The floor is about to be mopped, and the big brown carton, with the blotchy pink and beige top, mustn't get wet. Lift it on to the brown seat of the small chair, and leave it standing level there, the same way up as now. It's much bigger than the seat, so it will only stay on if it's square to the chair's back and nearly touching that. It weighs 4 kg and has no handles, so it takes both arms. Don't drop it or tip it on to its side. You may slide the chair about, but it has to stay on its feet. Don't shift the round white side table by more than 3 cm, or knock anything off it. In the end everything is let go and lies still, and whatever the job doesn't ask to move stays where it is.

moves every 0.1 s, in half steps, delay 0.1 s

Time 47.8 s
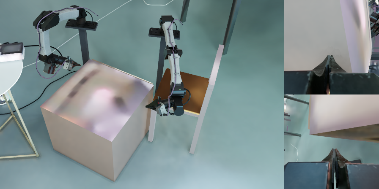C547 R414843628592538505472575440000 L522843539406531485465416541000

hold
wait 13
R506500494 L489496503498502501500
R516498491 L478494509
R521498487 L474496510
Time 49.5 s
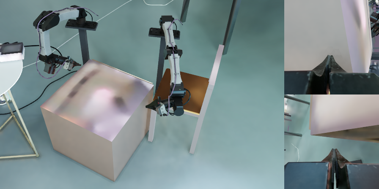C547 R414842628593537506473576441000 L522843539406531485465416542000

R519500480 L470496511
R513500473492504502500 L471484502494500500500
R510500470490504503500 L477450465476498497500
R510500470490504503500 L477438451474500497500
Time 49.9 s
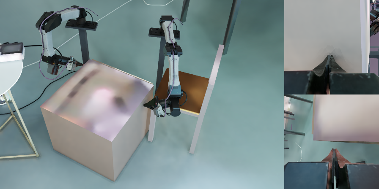C547 R418842629593536509475578442000 L519850548406531489467412533000

R509500468490504503500 L476448461479500498500
R503500468490506503500 L484458469485498498500
R495502470493508504500 L493464477492496500500
R489496476494510500500 L477464494504502507500
